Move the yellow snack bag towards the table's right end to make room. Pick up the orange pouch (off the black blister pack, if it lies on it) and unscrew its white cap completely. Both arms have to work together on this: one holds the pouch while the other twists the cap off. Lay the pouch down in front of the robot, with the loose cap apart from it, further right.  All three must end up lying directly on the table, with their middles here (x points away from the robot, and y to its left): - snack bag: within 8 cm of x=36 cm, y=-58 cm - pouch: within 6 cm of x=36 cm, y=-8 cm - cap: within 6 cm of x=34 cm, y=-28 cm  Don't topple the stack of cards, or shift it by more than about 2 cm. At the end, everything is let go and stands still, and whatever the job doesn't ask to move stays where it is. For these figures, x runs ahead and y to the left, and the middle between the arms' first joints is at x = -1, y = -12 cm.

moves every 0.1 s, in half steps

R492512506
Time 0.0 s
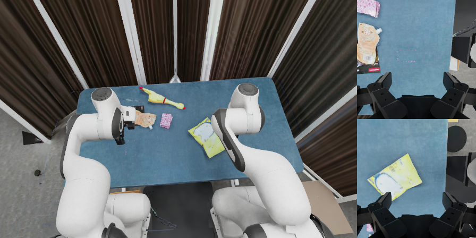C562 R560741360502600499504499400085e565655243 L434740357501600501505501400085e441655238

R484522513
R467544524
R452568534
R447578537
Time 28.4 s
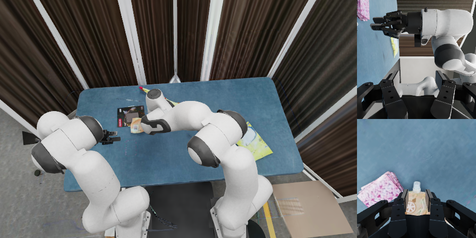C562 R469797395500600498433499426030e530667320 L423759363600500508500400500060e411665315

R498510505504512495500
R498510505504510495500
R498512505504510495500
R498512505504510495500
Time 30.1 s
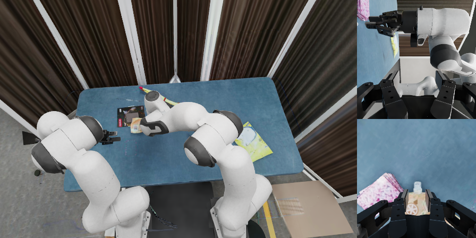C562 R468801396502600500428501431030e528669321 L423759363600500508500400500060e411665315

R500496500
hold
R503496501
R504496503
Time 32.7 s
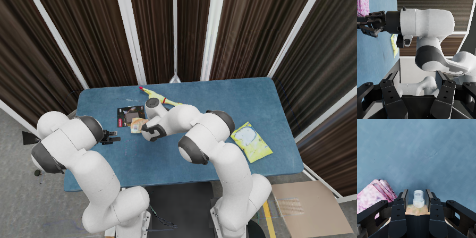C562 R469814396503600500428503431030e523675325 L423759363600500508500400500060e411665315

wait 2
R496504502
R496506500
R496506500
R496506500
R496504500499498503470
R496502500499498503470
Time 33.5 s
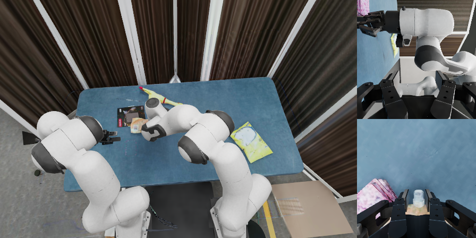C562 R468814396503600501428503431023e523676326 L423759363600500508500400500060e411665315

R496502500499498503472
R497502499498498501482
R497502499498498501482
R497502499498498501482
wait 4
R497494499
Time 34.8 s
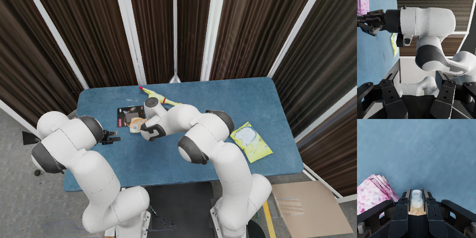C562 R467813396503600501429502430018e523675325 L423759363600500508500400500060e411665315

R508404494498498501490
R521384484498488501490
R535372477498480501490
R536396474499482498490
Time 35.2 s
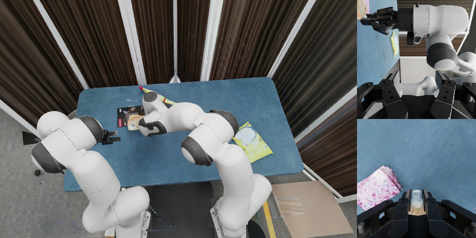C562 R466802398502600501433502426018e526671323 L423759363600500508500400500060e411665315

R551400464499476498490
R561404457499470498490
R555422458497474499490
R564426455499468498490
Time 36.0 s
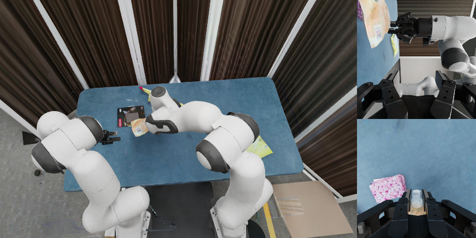C562 R478787392503600501464502407018e538659313 L423759363600500508500400500060e411665316

R588440440499448498490 L510502506500504500500
R588442440500448500490 L538510516500512500500
R586444441500450500490 L561516526500520500500
R568452448500464500490 L556516525500520500500
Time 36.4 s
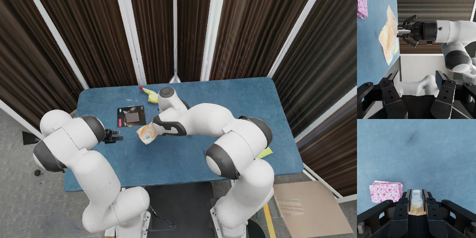C562 R488782388502600501489501401018e544655307 L428760364600501503501400500060e413665317

R562456451500468500490 L566520531500522500500
R558458451500468500490 L566524535499524498500
R558460451500468500490 L564528536499524498500
R561460452500468500490 L572532541496526497500
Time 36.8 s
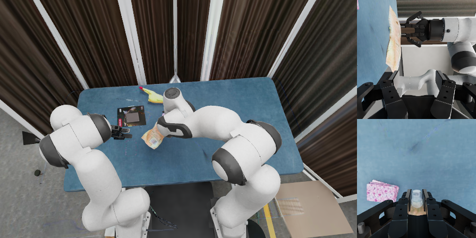C562 R494779385502600502506502400018e548652302 L439761367599502490502400498060e417666320

R562458451500468500490 L575538544496528497500
R562458454500470500490 L573538545496528497500
R556462457500476500490 L574538547498528496500
R549464460500480500490 L575538548497528495500
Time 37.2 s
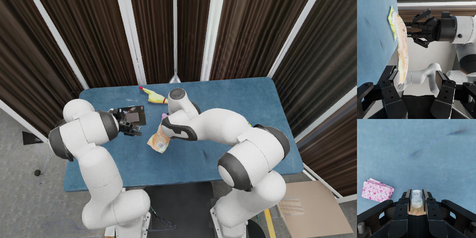C562 R499777382502600502521502402018e552650298 L451764372597503475502400498060e421669326

R542470464500486500490 L572538546497526495500
R535474468497490499490 L566536544495522496500
R530478471 L555534541495520496500
R526480473 L545530538495516496500
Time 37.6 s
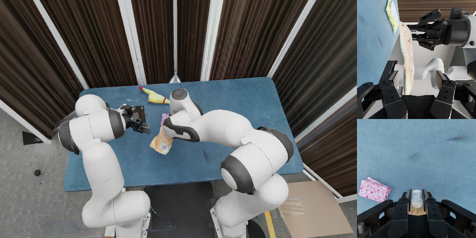C562 R501775381502600502526501404018e553649296 L462768376593503463502400498060e425674331

R524480476 L536526533495512496500
R524480476 L528522528497510495500
R522480477 L522520525497508495500
R522480477 L517518520497506495500
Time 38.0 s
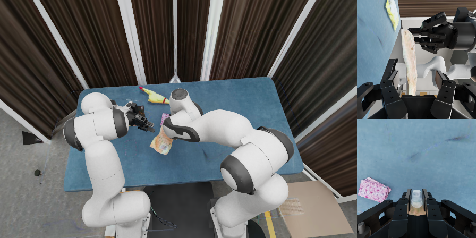C562 R501775381502600502527501404018e553649296 L467769379591503458502400498060e426677335

R522480477 L515516519495506496500
R522480477 L514516518495506496500
R522480477 L516516517495506496500
R520480478 L516516517495506496500
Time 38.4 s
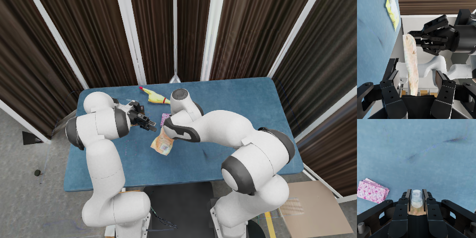C562 R502775380503600501527500404018e554649295 L469770380590503456503400498060e427678336

R514480484 L512514514495504496500
R505484488 L507512512495504496500
R501490493 L503512510495502496500
R498496496 L499510507495502496500
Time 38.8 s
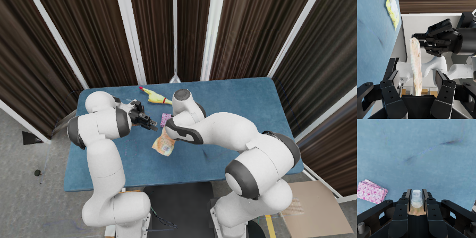C562 R504773378503600501526500404018e556648292 L470771381589504454503400498060e428679337

L499510507495500496500
R496498500 L499510507497500495500
R496498500 L499510507497500495500
R496498500 L499510507497500495500
R496498500 L499510507497500495500
R496498500 L499510507497500495500
R496498500 L499510507497500495500
R496498500 L500506504497500495500
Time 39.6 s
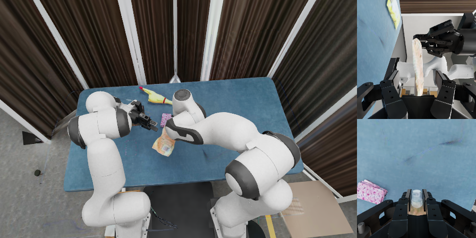C562 R504773378503600501526500404018e556648292 L470772381589503454503400499060e428680338

R496498500 L499500503497500495500
R496498500 L499494503
R496498500 L499490503
R496498502 L499490503
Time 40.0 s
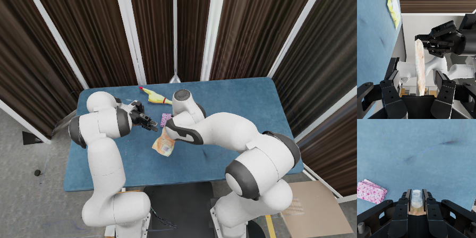C562 R504773378503600501527500404018e556648292 L471773381589503454503400499060e428681338

L499490503
L498490501
L498492501
L499494503
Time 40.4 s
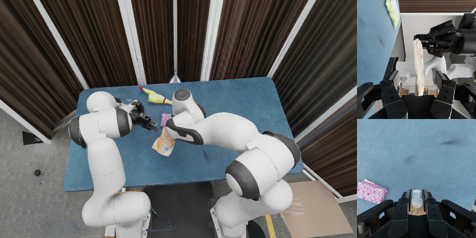C562 R504773378503600501527500404018e556648292 L470772381588502453502400499060e428681338

L499496503
L499496503
L508496498
L517496493
L535494484
L545494478
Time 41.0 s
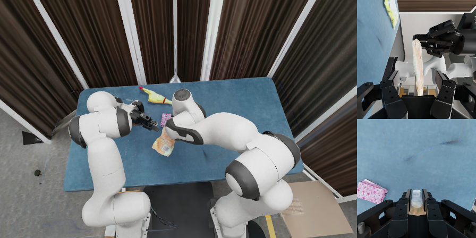C562 R504773378503600501527500404018e556648292 L472772381588501453500400499060e428681338

L546496476
L545498474501496502485
L542498476502496504485
L536496479503494505486
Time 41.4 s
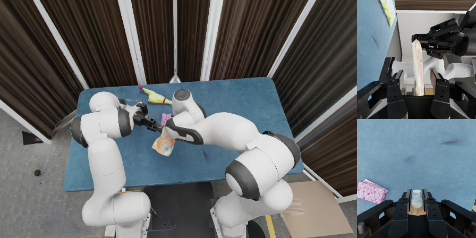C562 R504773378503600501527501404018e556648292 L478772378587498452498400501046e429681338

L533494481505494504500
L528494481505494504500
L526494482505494504500
L528496481505494504500
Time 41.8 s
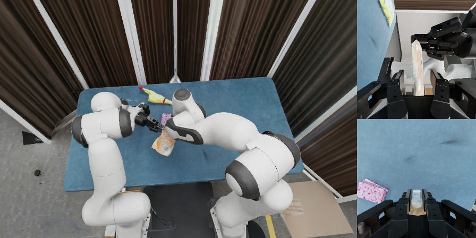C562 R504773378502600501526501404018e556648292 L480772377587498452498400502045e431680338

L528498481505494504500
L523498483505494504460
L518498486506494506460
L512496489506494506460
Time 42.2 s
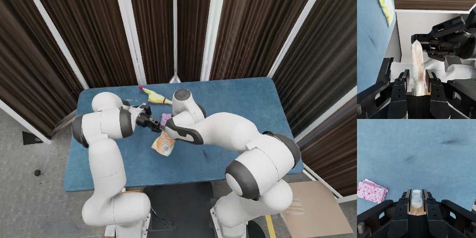C562 R504773378502600501526501404018e556648292 L482772376587498452498400502021e431679337

L511496492506494506472
L511498490505494504487
L511498490505494504492
L511500490505494504492
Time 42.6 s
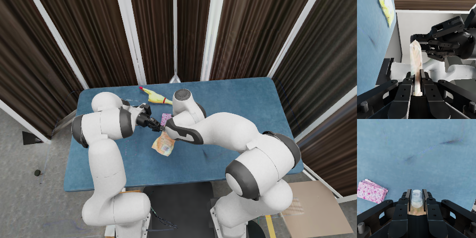C562 R504773378502600501526501404018e556648292 L482771376588498452499400502008e431679337

L511500490505494504492
L511500490505494504492
L511500490505494504492
L511500490505494504492
L511500490505494504492
L509500491
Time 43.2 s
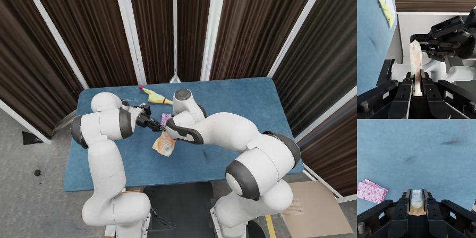C562 R504773378502600501527501404018e556648292 L483771376589500454500400501008e431677336

L507500492
R497500499 L508502494
L508502494
L506502494
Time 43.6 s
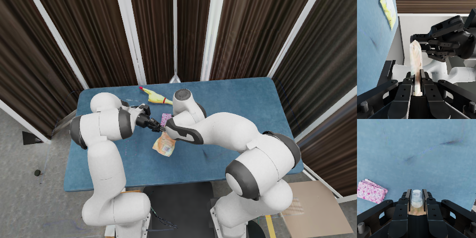C562 R504773378502600501527501404018e556648292 L483771375589501455501400500008e432676335

L507502496
L507502496
L507502496
L507502496
L507502496
L507502496
R496498500 L507502496
R496498500 L507500496
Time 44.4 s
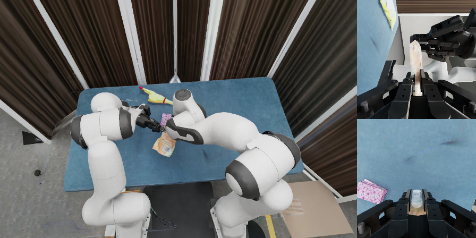C562 R504773378502600501527500404018e556648292 L483771375589501455501400499008e432676335

R496498500 L505500497
R496498500 L505500497
R496498500 L505500497
R496498500 L505500497
R496498500 L505500497
R494498501 L505500497
R496498500 L505500497
R496498500503502501527 L505500497
R496498500503502501527 L505500497
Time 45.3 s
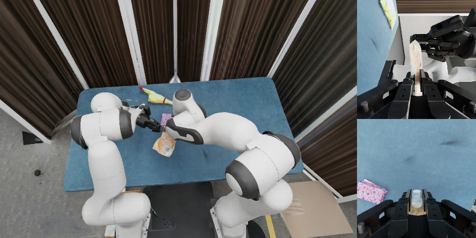C562 R504773378502600501527501404023e556648292 L483772375589501455501400499008e432676335

R496498500503502501527 L505500497
R500500500500502500517 L504498498
R501500497500500500505 L499498507
L497498511
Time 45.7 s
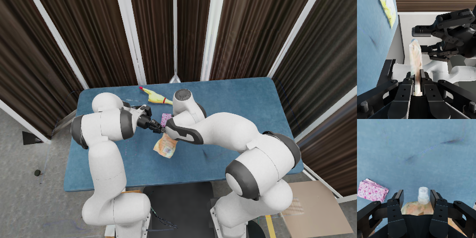C562 R504773378502600502526501404045e556648292 L484772373589501454501400499008e433676335

L497498511
L497498511
L497498511
L497498511
L497498511
L496498509
R500486496496522509500 L496498509
R500472496493542517500 L496498509
R504458495486566530500 L496500509
R506446494481580537500 L499500507
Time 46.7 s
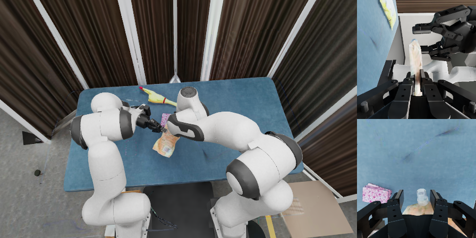C562 R504772379493600498506498400045e557648291 L483771375589501455501400498008e432675334

R512438493472594542500 L504502503
R519434492466602543500 L508504498
R520448492454608545500 L511508494
R529470491444610543500 L507504492495504498493
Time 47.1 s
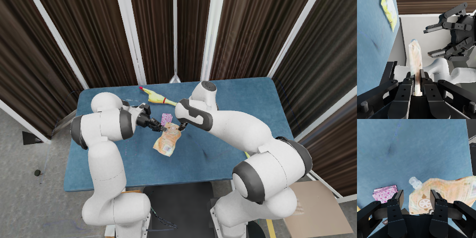C562 R503763380466594491458476413045e561647288 L484771376589503455502400497008e433675334

R544498493428610543500 L502502490495504498493
R552518495418610541500 L496500493495502498493
R551530498402604538500 L494500494495502498493
R547538503394600535500 L494500494494502497493
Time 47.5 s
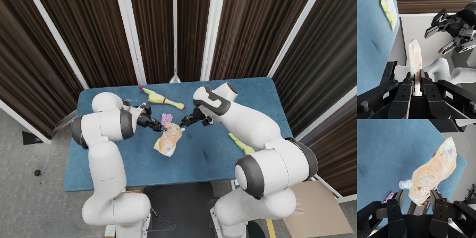C562 R507761379437576484432436465045e564648291 L484771376589503455502400497008e433675334

R541546505384590534500 L494500492494502497493
R536548513379582532500 L494500492494502497493
R533548516374568530500 L494500492494502497493
R532550517371560530500 L494500492494502497493
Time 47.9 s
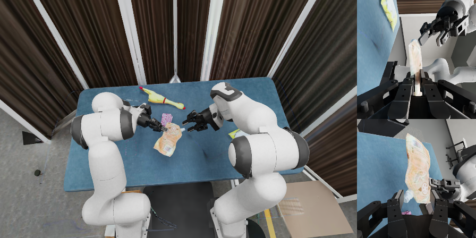C562 R509764378416549477446425537045e562651303 L484771376589503455502400497008e433675334

R530550518372548527500 L494500492494502497493
R529550516373538524500 L494500492494502497493
R528548515381526522500 L494498494495502498493
R527544513387518521500e508586631 L494496494
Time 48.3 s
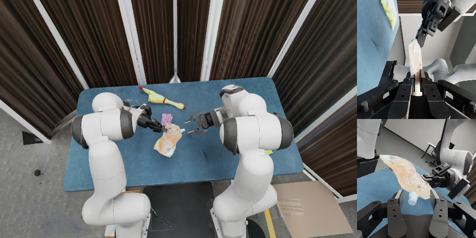C562 R510768379406521474467459585045e559659322 L484772375589502455502400499008e433676335

R526540511399512519500e513584615 L495494498
R524536508410508518500 L495494498
R522526507439504512500 L495494498
R521520505463500508500 L495494498
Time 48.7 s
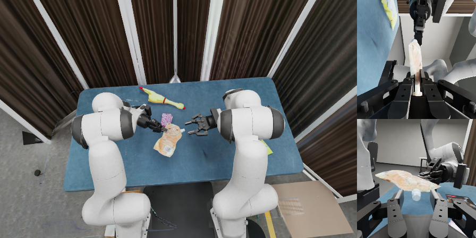C562 R511772380404503474474493596045e560668334 L484772375589502455502400500008e433676335

R518512504481498503500 L496494497
R518506504490498503500 L496494497
R519504501494500501500 L496494497
R521506500494500501500 L496496497
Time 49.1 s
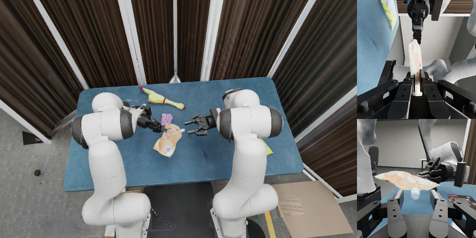C562 R511772380404501473473497596045e560670335 L484772375589501455501400500008e433676335

R521508498494500501500 L497496499
R521508498494500501500 L497496499
R521508498 L497496499
R521508498 L497496499
R521508498 L497496499
R520508499 L497496499
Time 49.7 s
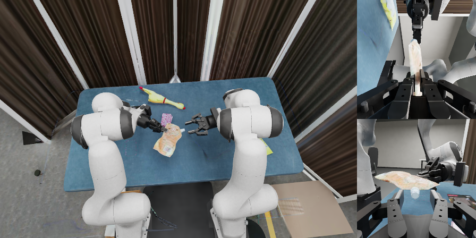C562 R512772380404500474474498596045e560670335 L484772375589501455501400500008e433676335

R517508498 L497496499
R512508496
R504506495
R502504495
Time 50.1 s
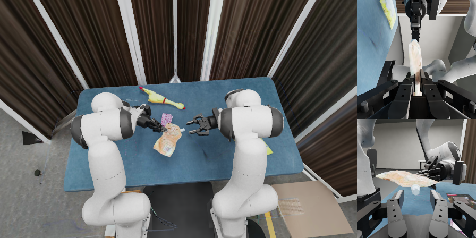C562 R513772381403499475475499597045e561671336 L484771375589501455501400500008e432676335

R502504495
R502504495 L498500496
R502504495 L498500496
R502504495
R502504495
R502504495
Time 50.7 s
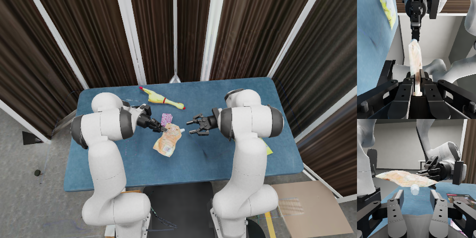C562 R513773381403499474474499597045e561671336 L484771375589501454501400500008e432676335

R501504493
R502502495
R500500496
hold
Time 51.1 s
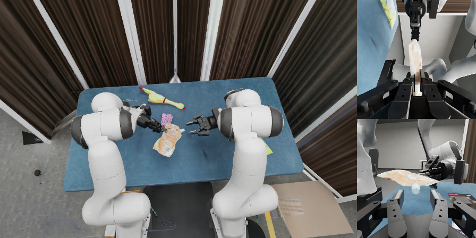C562 R514773380404500473473499596045e561671337 L484771375589501454501400500008e432676335

hold
R495500496
R490500494
R477500490
R464498487
R459500486
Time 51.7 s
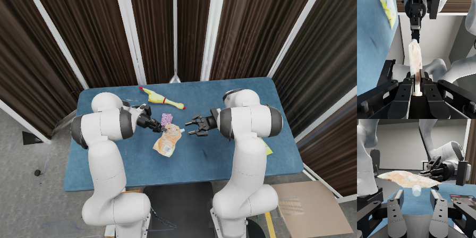C562 R511773379404499471471499596045e560671337 L484771375589501454501400500008e432676335

R456500485
R463502490501506497500
R471502497501508497500
R480500501503512496500
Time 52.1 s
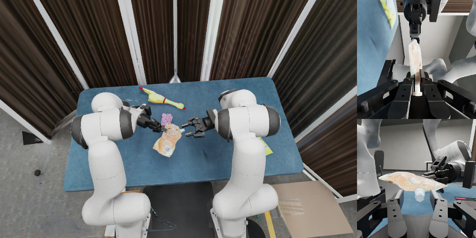C562 R507773377405498468468499595045e559671337 L484771375589501454501400500008e432676335

R488500507503512496500
R490500507503512496460
R490498507503512496460
R489498506503512496460
